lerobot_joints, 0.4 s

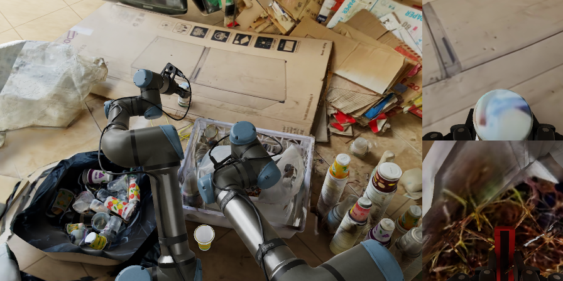R joints -53 -76 -118 -76 85 265, 394 -83 223, 5 -4 -100, 74 67 1, 20. L joints -68 -145 -63 -34 56 47, 928 254 90, 58 -40 -71, -57 -82 1, 52. Camera -342 -108 1419, 60 11 -79, 19 -98 0
{"right_j1.pos": -52.6, "right_j2.pos": -76.3, "right_j3.pos": -118.1, "right_j4.pos": -76.0, "right_j5.pos": 84.9, "right_j6.pos": 265.3, "right_grip.pos": 23, "left_j1.pos": -68.3, "left_j2.pos": -144.6, "left_j3.pos": -63.1, "left_j4.pos": -34.1, "left_j5.pos": 55.5, "left_j6.pos": 47.1, "left_grip.pos": 59}

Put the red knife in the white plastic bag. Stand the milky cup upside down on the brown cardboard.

{"right_j1.pos": -52.9, "right_j2.pos": -77.0, "right_j3.pos": -119.8, "right_j4.pos": -73.5, "right_j5.pos": 84.8, "right_j6.pos": 265.0, "right_grip.pos": 0, "left_j1.pos": -68.3, "left_j2.pos": -144.7, "left_j3.pos": -63.0, "left_j4.pos": -34.2, "left_j5.pos": 55.5, "left_j6.pos": 47.1, "left_grip.pos": 59}
